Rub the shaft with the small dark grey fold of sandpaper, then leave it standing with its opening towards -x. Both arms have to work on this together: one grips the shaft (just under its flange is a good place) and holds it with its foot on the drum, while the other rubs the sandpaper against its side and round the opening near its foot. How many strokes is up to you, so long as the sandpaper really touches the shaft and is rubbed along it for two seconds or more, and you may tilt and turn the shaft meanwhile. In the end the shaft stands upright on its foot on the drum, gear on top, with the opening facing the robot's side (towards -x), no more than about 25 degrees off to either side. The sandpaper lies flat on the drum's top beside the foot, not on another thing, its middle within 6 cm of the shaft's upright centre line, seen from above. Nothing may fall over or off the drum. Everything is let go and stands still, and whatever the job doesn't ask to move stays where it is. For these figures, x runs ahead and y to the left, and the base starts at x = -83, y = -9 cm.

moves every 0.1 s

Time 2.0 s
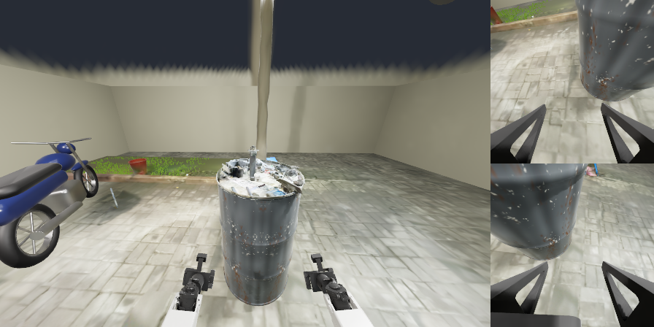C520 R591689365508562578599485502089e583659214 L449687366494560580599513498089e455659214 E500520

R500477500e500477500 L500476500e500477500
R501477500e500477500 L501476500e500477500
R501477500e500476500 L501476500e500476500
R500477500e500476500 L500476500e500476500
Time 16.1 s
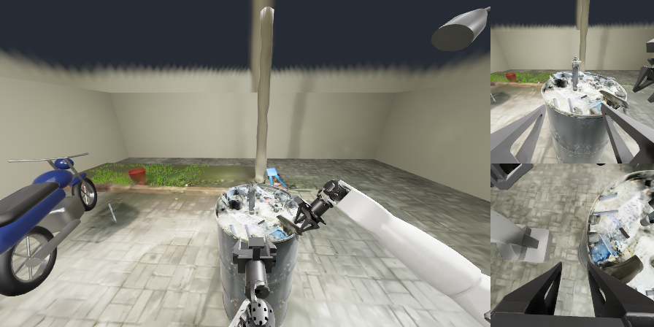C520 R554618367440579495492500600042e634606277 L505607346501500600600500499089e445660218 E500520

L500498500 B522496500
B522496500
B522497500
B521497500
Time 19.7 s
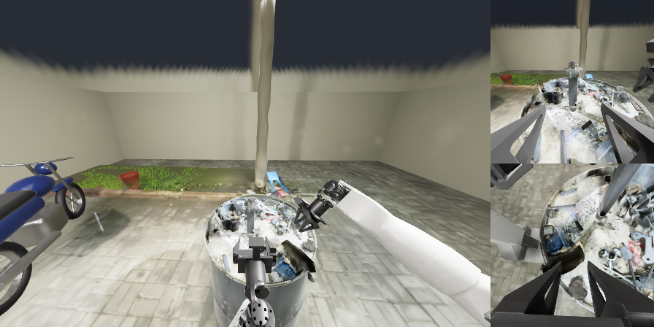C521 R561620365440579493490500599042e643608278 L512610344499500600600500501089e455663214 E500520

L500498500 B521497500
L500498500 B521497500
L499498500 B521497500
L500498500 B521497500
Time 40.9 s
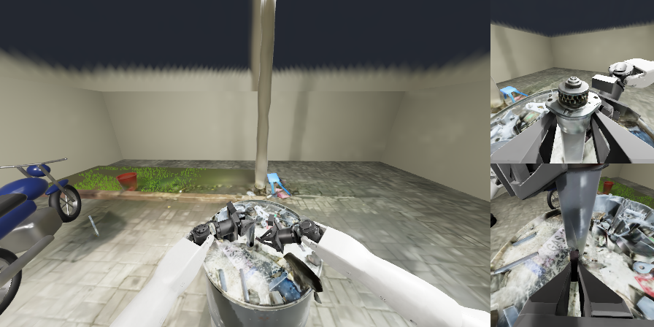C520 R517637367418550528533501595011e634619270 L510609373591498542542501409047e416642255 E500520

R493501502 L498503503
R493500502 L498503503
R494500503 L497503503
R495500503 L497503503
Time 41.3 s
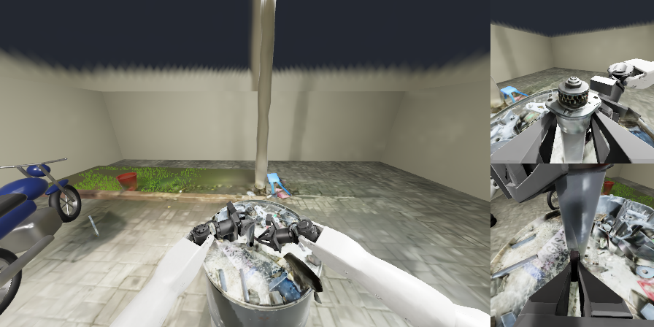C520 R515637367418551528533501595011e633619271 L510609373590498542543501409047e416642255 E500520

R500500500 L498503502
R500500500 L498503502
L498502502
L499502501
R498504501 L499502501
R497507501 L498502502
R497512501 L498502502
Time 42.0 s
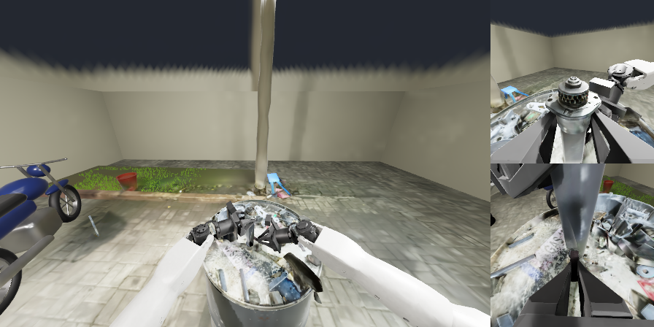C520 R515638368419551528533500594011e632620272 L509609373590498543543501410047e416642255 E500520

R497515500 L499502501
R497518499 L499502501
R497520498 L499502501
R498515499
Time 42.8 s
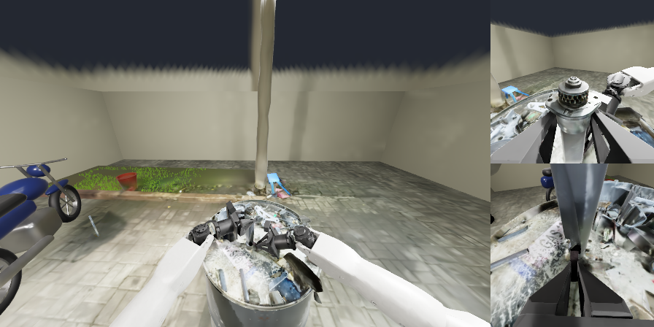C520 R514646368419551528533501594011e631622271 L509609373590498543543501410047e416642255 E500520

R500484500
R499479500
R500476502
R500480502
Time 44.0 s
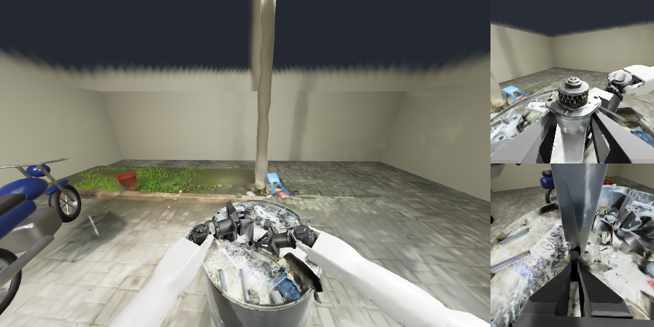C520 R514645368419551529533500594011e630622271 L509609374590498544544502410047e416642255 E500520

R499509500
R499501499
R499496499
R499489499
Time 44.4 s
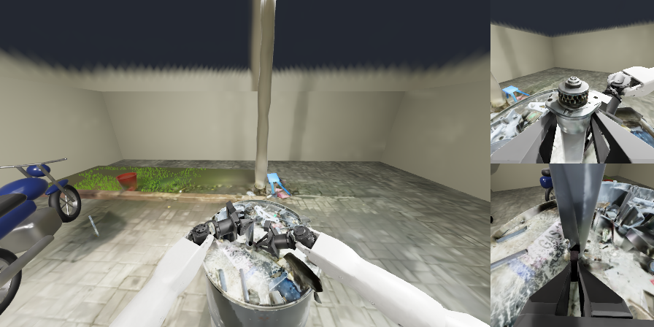C520 R514646368419551529533500594011e630623270 L509609374590498544544502410047e416642255 E500520

R499483499
R499479499
R500476501
R500481502
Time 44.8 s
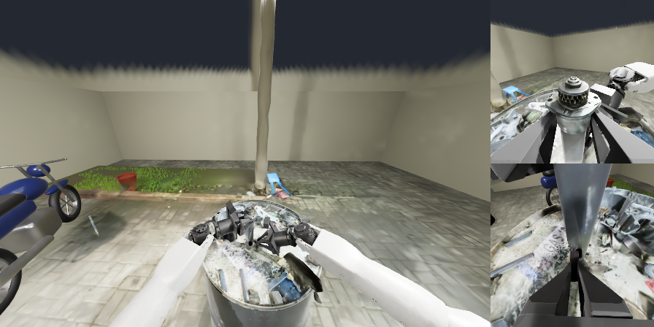C520 R514641368419552528533501594011e630622271 L509609374590498544544502410047e416642255 E500520

R500485502
R500494501
R499500500
R499508500
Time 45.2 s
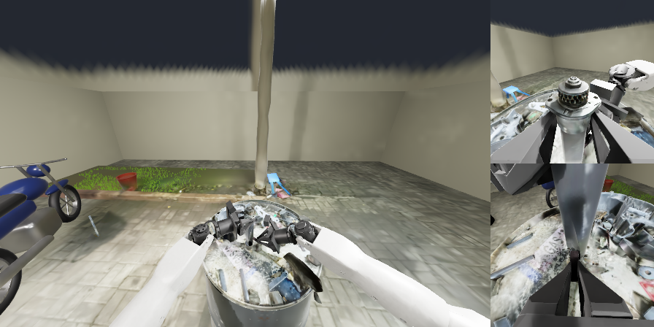C520 R514639368419551528533500594011e631621272 L509609374590498544544502410047e416642255 E500520

R499513500
R499517500e494508495
R498520498e493509494
R496516497
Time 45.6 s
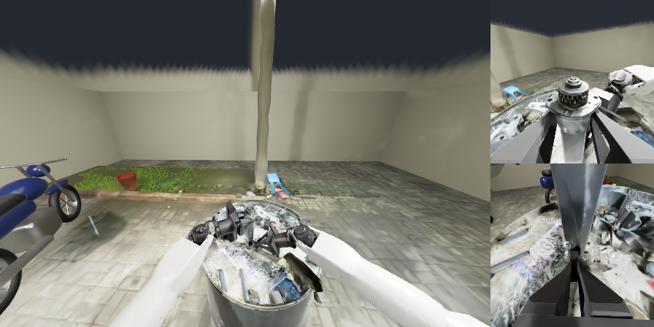C520 R514645368419551528533500594011e629623270 L509609374590498544544502410047e416642255 E500520

R498510498
R499501500
R499495500
R499488500
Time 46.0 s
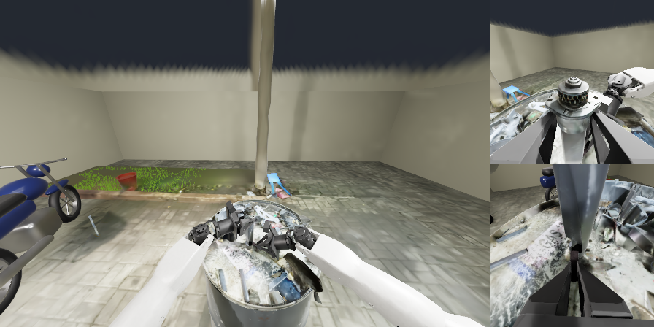C520 R514647368419551528533501594011e629624270 L509609374590498544544502410047e416642255 E500520

R500482500
R500477500
R500477501
R500482502
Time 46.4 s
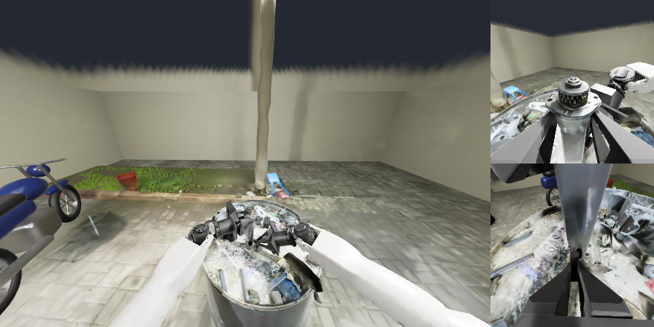C520 R514641368419552528533501594011e630623271 L509609374590498544544502410047e416642255 E500520

R500486501
R500493501
R499500500
R499508500
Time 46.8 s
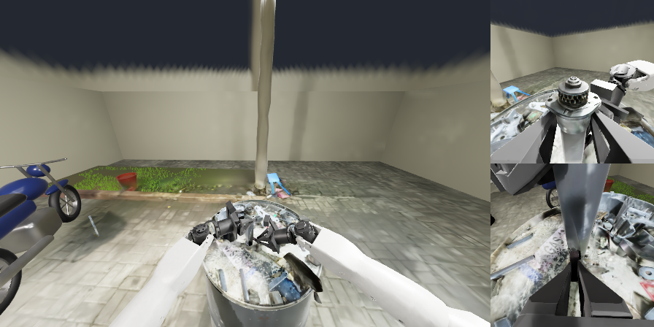C520 R514639368419551528533500594011e630622271 L509609374590498544544502410047e416642255 E500520

R499511500
R499510500
R498511499
R498509500
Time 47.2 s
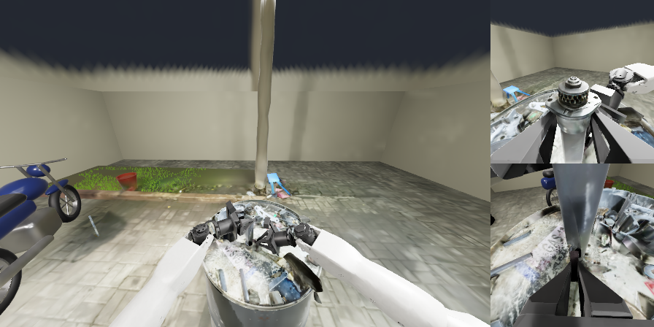C520 R514642368419551528533500594011e629623271 L509609374590498544544502410047e416642255 E500520

R499508500
R499509499
R499506499
R498506500
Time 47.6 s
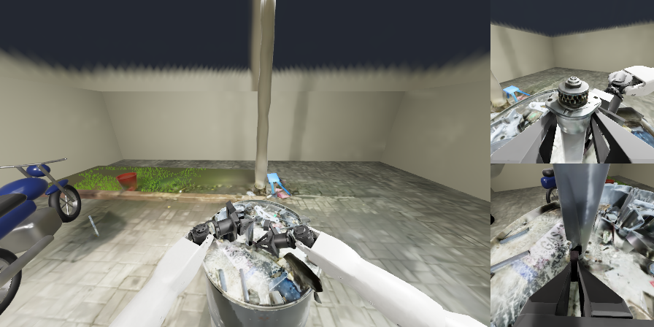C520 R514645368419551528533501594011e629624270 L509609374590498544544502410047e416642255 E500520

R498507500
R499505500
R499503499
hold
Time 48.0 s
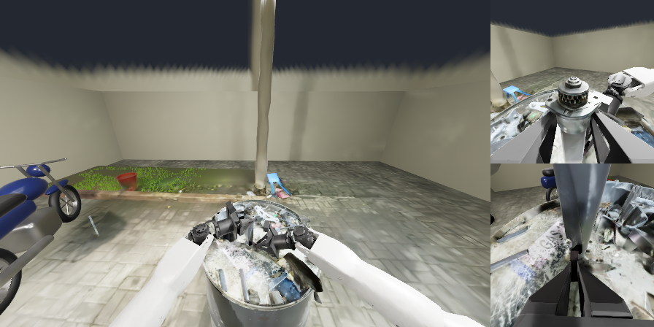C520 R514647368419551528533500594011e629624270 L509609374590498544544502410047e416642255 E500520

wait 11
R500498500
hold
R500498500
hold
hold
hold
hold
hold
R500498500
hold
hold
R500495501
R500492501
R501485502
R502480503
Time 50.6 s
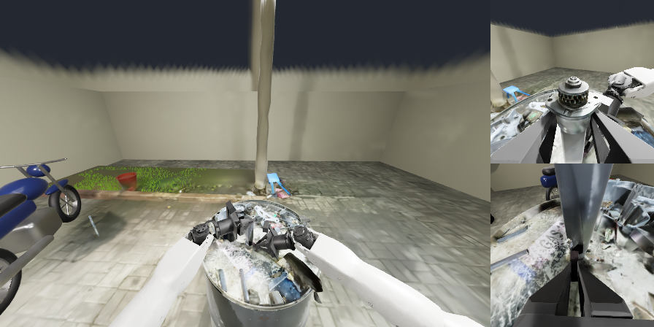C520 R513646368419552528533501594011e629624270 L509609374590498544544502410047e416642255 E500520

R502475504
R501472506
R501476505
R501480504
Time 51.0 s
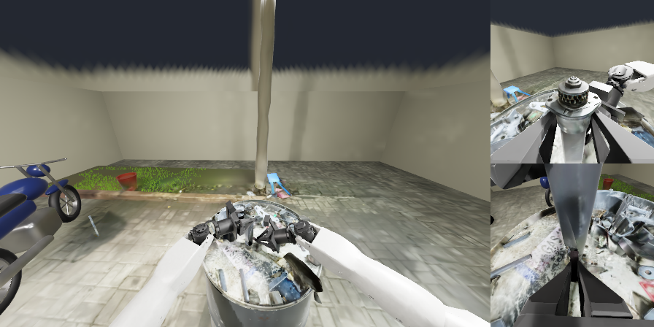C520 R514640369419552528533501594011e629622272 L509609374590498544544502410047e416642255 E500520

R500488501 L501501498
R500492500
R500493500
R500493501
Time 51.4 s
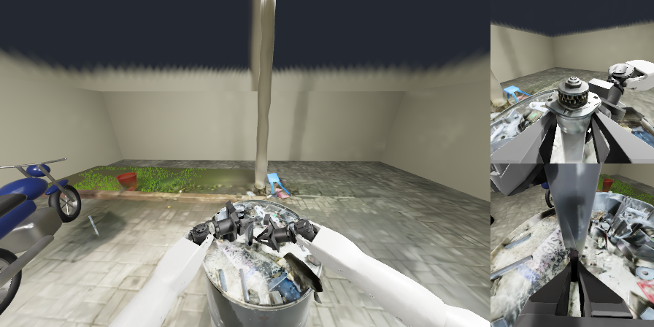C520 R514639369419552528533501594011e629622272 L509609374590498544544502410047e416642255 E500520

R500494501
R500495501 L501501498
R500496501 L501501498
R500497500
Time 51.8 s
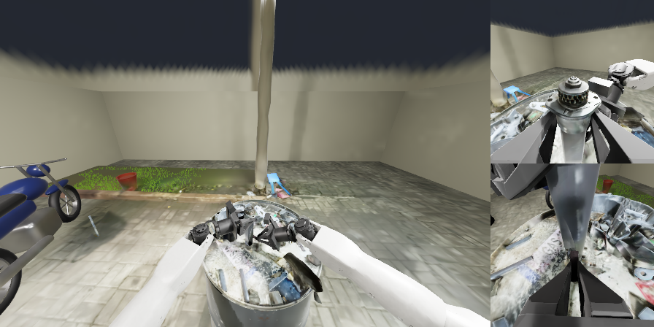C520 R514638370419552528533501594011e629622272 L509609374590498544544502410047e416642255 E500520

R500498500 L501501498
L501501498
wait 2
R499502500 L501501498
R497504501
R497511501 L501501498
R497516500 L501501498
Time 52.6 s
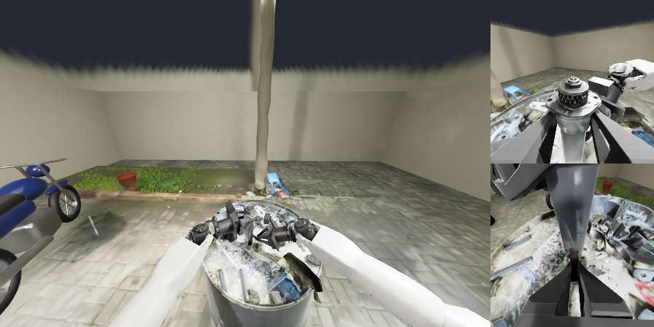C520 R514638370418550528533500594011e629622272 L508609374590498544544502410047e416642255 E500520

R497521499 L502501498
R497523498 L502501497
R497519497 L502501497
R497514498 L503501497
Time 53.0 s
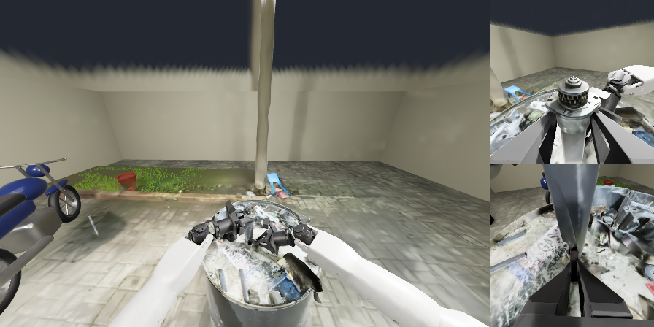C520 R514645370418551528533500594011e628624271 L508609374589498545545502411047e416642255 E500520

R499505499 L503501497
R500498499 L502501497
R500491499 L502501497
R500486499 L502501497
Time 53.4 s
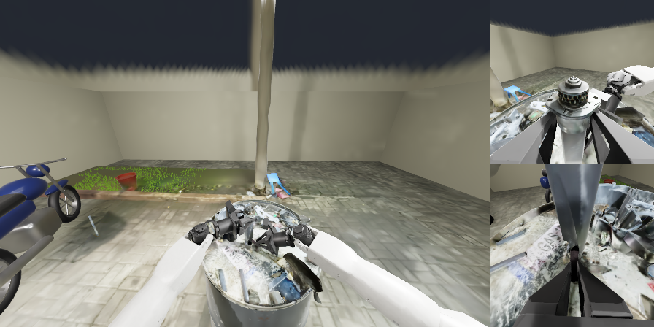C520 R513645370419551528533501594011e628624271 L508609374589498545545502411047e416642255 E500520

R500482500 L502501497
R500478501 L502501498
R500482501 L503501497
R500487500 L503501497
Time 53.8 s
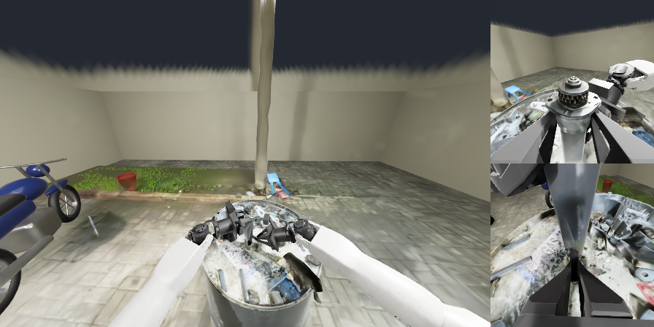C520 R514638370419552528533500594011e629622273 L508609375589498545545502411047e416642255 E500520

R499497500 L503501497
R499503500 L502501497
R499510500 L503501497
R499516500 L503500497
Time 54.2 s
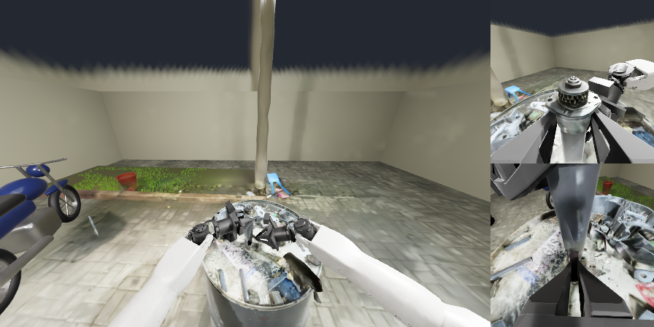C520 R514638370418551528533500594011e629622272 L508609375589498545545502411047e416642255 E500520

R498520500 L503501497
R497524498e492510494 L503501497
R497519497e493509494 L503501497
R496514496 L503501497
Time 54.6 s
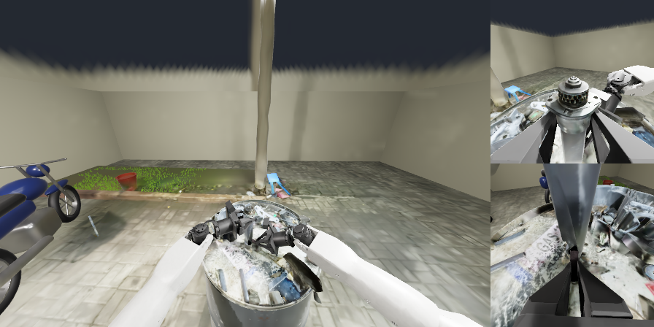C520 R513645370419551529533500594011e627625271 L508609375589498545545502411047e416642255 E500520

R498504498 L503501497
R499497499 L503501497
R500490500 L503501497
R500484500 L503501497
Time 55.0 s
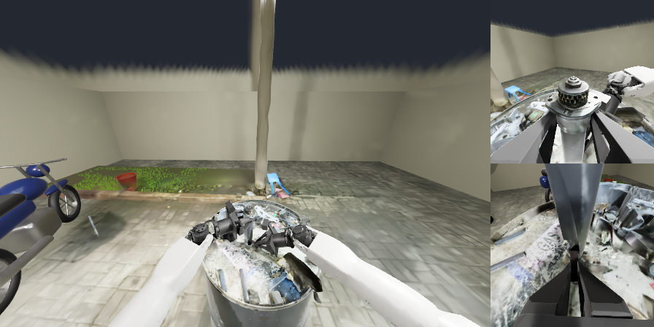C520 R513645370419552528533501594011e627625271 L508609375589498545545502411047e416642255 E500520

R500479500 L503501497
R500477500 L503501497
R500483500 L503501497
R500488500 L503501497
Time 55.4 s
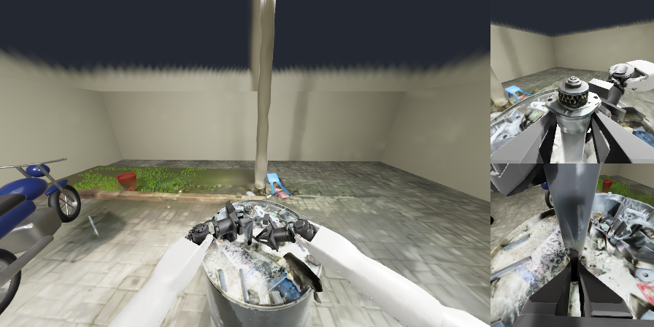C520 R514638370419552528533500594011e628623272 L508609375589498545545502411047e416642255 E500520

R499497499 L503501497
R499502499 L503501497
R499509499 L503501497
R499514500 L503501497
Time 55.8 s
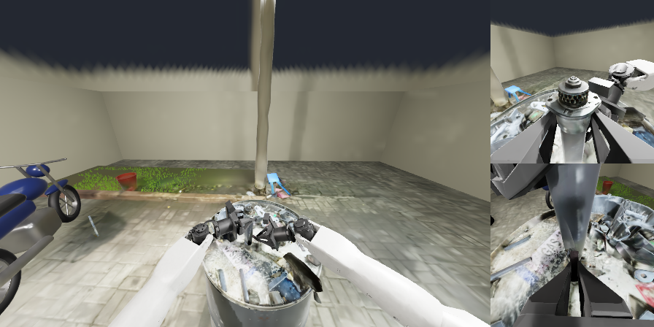C520 R514638370419551528533500594011e628623272 L508609375589498545545502411047e416642255 E500520

R498512500 L503501497
R498514498 L503501497
R497513498 L503501497
R498513498 L503501497
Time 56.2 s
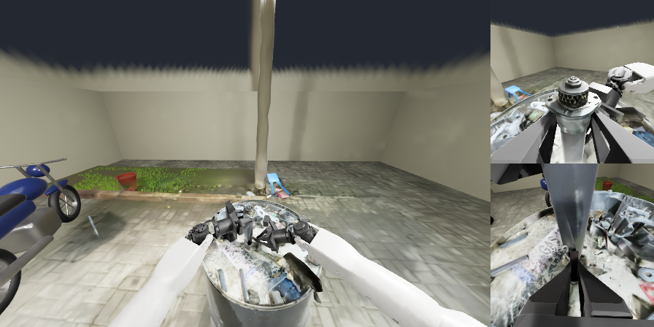C520 R514641371418550528533500594011e627624272 L508609375589498545545502411047e416642255 E500520

R497512498 L503501497
R497510498 L503501497
R498510498 L503501497
R498510498 L503501497
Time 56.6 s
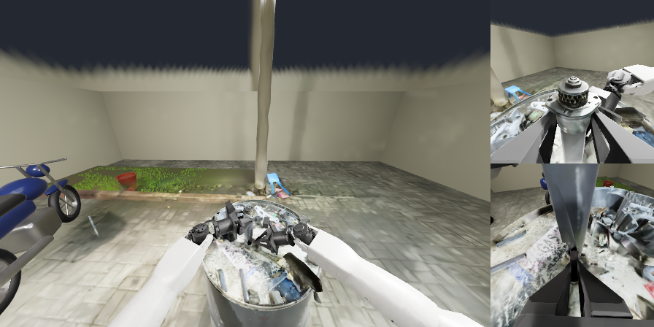C520 R513644371418550528533500594011e627625271 L508609375589498545545502411047e416642255 E500520

R498508498 L503501497
R498507498 L503501497
R498504498 L503501497
R498503498 L503501497
R499504498 L503501497
R499504499 L503501497
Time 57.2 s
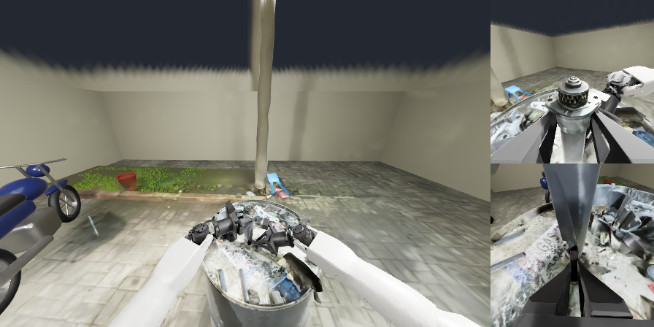C520 R513645370419551528533500594011e627625271 L508609375589498545545502411047e416642255 E500520

R499503499 L503500497
L503501497
L503501497
L503501497
